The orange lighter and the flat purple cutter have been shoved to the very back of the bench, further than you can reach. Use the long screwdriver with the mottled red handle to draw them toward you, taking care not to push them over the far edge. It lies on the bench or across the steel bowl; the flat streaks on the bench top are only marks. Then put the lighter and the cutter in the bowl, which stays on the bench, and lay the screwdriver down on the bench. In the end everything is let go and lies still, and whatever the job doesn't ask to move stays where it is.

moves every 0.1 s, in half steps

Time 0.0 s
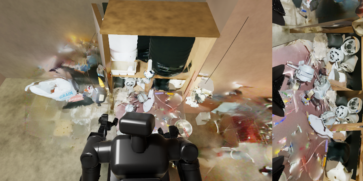C557 R557805361488556582599497516083e572737229 L442807384509558581599502487082e432759250

R546522497500498500460
R592546492498496502460
R628562489498496498460e578490519
R628560491500496498469e585490526
R628560489497496496485
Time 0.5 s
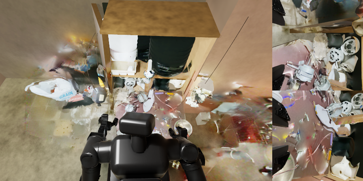C557 R578816360483556581598500521039e585736233 L442807384509558581599502487082e432759250

R626562487496498499493
R628550491498498498500
R630544491500496498500
R602544493e536514537
R576548495498500500500
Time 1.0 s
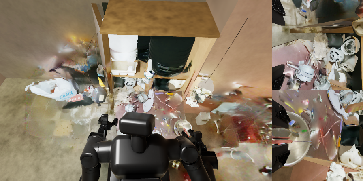C557 R606828357481557580597500524035e593739241 L442807384509558581599502487082e432759250

R532530497
R512510500
hold
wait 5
R496518503
R493534505
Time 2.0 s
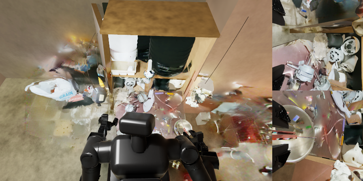C557 R608832358480557579597500524035e595741244 L442807384509558581599502487082e432759250

R494540501
R498536498
R500522498
R500510498
hold
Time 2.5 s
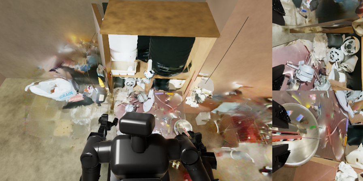C557 R608837358480558579597500524035e594745247 L442807384509558581599502487082e432759250

hold
hold
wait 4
R500500500502500500465
R500500500502500500465
R500502500500500500474
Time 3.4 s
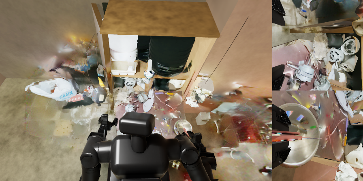C557 R608837358480557580597500524023e593745247 L442807384509558581599502487082e432759250

R500500500500500500478
R500500500500500500478
R500500498500500498478
hold
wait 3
R491458522492504499490
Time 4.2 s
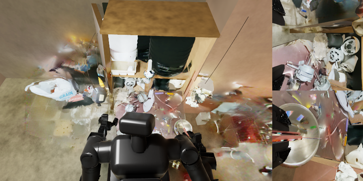C557 R607837358481559579597500523023e594745247 L442807384509558581599502487082e432759250

R484416545486508498490
R478416568487504496490
R474446571489504496490
R474468571487506496490
R473464577488506498490
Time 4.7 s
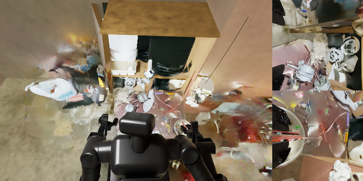C557 R603826371489571570599501515023e600743251 L442807384509558581599502487082e432759250

R472466583488506498490
R472470585487506496490
R474470581488506498490
R477472576490506498490
R481480576491504497490
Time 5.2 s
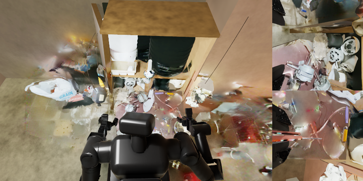C557 R597821387495580560600500509023e602752272 L442807384509558581599502487082e432759250

R481490576492504499490
R485496573492504499490
R483496573492504499490
R480498572492504501490
R481500574494504501490
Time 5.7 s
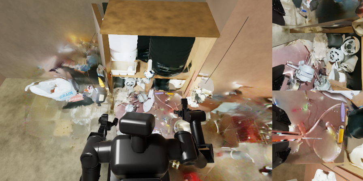C557 R593822404497585553600500505023e598757295 L442807384509558581599502487082e432759250

R482502571494506499490
R484502569492506499490
R483502573492504501490e484484595
R485502577492504499490e484476597
R487502573492504499490
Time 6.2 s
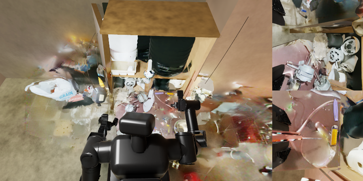C557 R588824420500589546600500501023e592755317 L442807384509558581599502487082e432759250

R484502567492506499490
R485504561492504501490
R486502559492504501490
R492500556494504499490
R488500552496504501490
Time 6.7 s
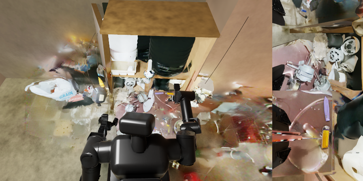C557 R585825434501592540600500497023e586748335 L442807384509558581599502487082e432759250

R493498531
R500496514e502484516
R503498504e509490505
R509496505
R507496505
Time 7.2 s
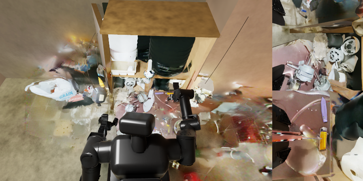C557 R584826436501592539600500497023e585745339 L442807384509558581599502487082e432759250

R505494505
R503496504
R502496502
hold
hold
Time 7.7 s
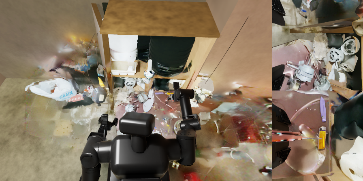C557 R584825437501592540600500497023e584744340 L442807384509558581599502487082e432759250

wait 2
R500506526
R500512555
R498518553
R497526537
R502534514
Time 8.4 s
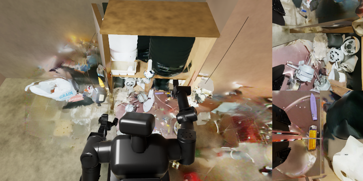C557 R585829447501591541600500496023e578735350 L442807384509558581599502487082e432759250

R498532502
R501524494
R499518492
R497508490496498499490
R493502483494498499490
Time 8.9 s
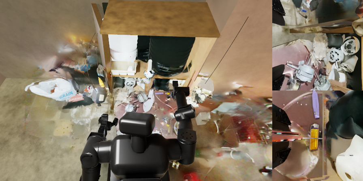C557 R585833446502592539600499497023e575732352 L442807384509558581599502487082e432759250

R493496477492498501490
R496498472490500501490
R499498466490500499490
R495496464492500501490
R496498458492498501490
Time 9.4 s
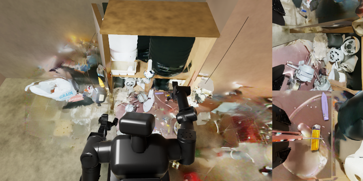C557 R584831438501595532600500497023e579736349 L442807384509558581599502487082e432759250

R495498452492498499490
R493498453494500499490
R494500456496500501490
R495500454496500503490e525524466
R497498452494500501490e525522466
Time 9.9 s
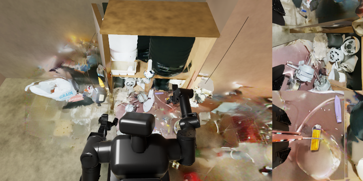C557 R583831427501596527600500497023e584743340 L442807384509558581599502487082e432759250

R503500451
R493502455
R495504452
R496502448496498501490
R494502448e518520461
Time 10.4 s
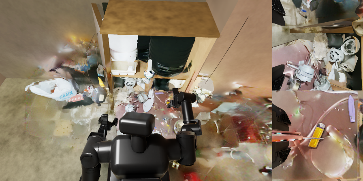C557 R582830416501597524600500498023e587750331 L442807384509558581599502487082e432759250

R493502451e520518459
R503506449
R499504450
R494504432
R487504413e511530424
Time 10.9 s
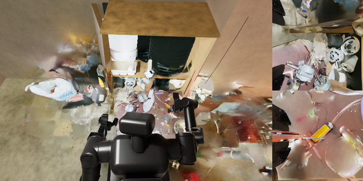C557 R581830402501597524600500498023e590755320 L442807384509558581599502487082e432759250

R489506427e517516439
R504506457
R502488488
R500476500
R498456516e520480525
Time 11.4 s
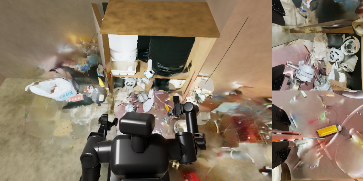C557 R580827395500597524600500498023e592757313 L442807384509558581599502487082e432759250

R504444524e527470534
R486470559504500497490
R455502590510496499490
R430514603510494502490e484472569
R432516603510494502490e483464573
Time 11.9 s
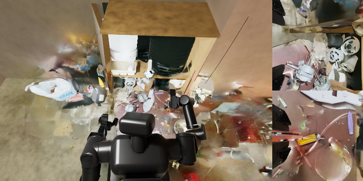C557 R572823414500595531600501500023e592751325 L442807384509558581599502487082e432759250

R456516583508496497490
R463514562
R463514552502498502490
R467510551
R472510545502498500490
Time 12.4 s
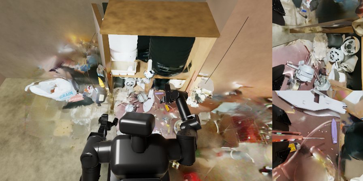C557 R564826429500594534600500501023e585745338 L442807384509558581599502487082e432759250

R470508545
R476510540502498500490
R475508538504498499490
R485506520
R491504505
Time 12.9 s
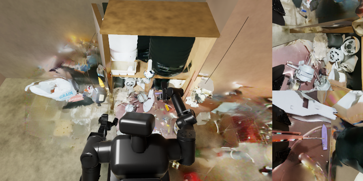C557 R559827438500593537600500502023e579742345 L442807384509558581599502487082e432759250

hold
hold
R496502499
R496502499
hold
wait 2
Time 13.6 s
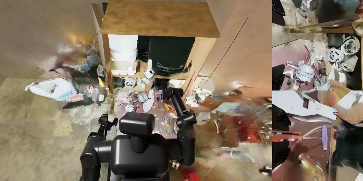C557 R558828438499593537600500503023e578741345 L442807384509558581599502487082e432759250

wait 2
R497504521500502500490
R494508543500506500490
R496508541
R504510528
R510516515
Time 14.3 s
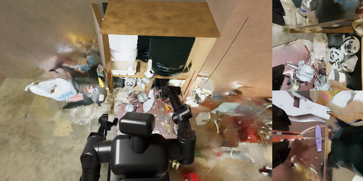C557 R557831445500593537600500500023e571735352 L442807384509558581599502487082e432759250

R504512514
R503516510
R505522505
R506520499
R505514495
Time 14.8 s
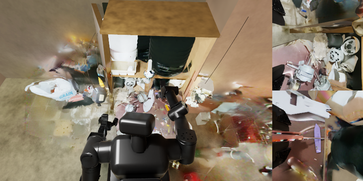C557 R557835447500593537600500500023e564731355 L442807384509558581599502487082e432759250

R504506489496500501490
R502500484494500501490
R502496475490500499490
R502492473490500499490
R502492471490500499490
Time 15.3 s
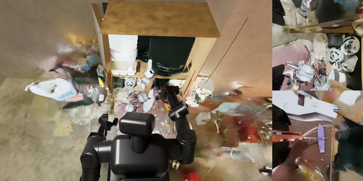C557 R557835441500595530600500501023e566732355 L442807384509558581599502487082e432759250

R502492471492500501490
R500494462490500499490
R503492455488500500490
R500492458490500501490
R503494463492500501490
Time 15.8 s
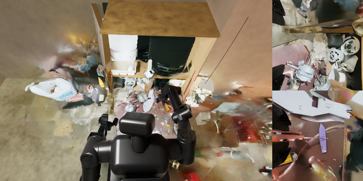C557 R557833432500598522600500501023e572736351 L442807384509558581599502487082e432759250

R500496460492500501490e530516481
R499494456492500501490e531516479
R510498456493500497490
R504500457
R499498456496500501490
